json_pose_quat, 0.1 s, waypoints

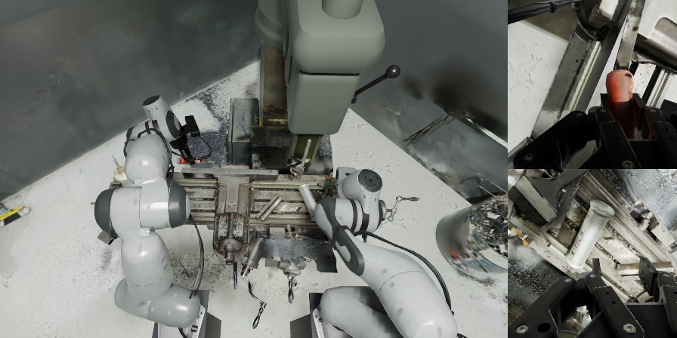R 368 -255 262, 23 9 -97, -68 73 -9, 43. L 586 316 201, -12 -26 -96, -90 -38 22, 26. Camera -86 24 1263, 51 1 -86, 3 -100 1
{"right": {"position": [0.368, -0.255, 0.262], "rotation": [0.126, -0.367, 0.922, 0.000], "gripper": 0.043}, "left": {"position": [0.586, 0.316, 0.201], "rotation": [0.146, 0.831, -0.536, 0.020], "gripper": 0.026}}

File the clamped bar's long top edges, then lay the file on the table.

{"right": {"position": [0.368, -0.254, 0.262], "gripper": 0.044}, "left": {"position": [0.582, 0.374, 0.201], "rotation": [0.193, 0.875, -0.440, -0.047], "gripper": 0.000}}
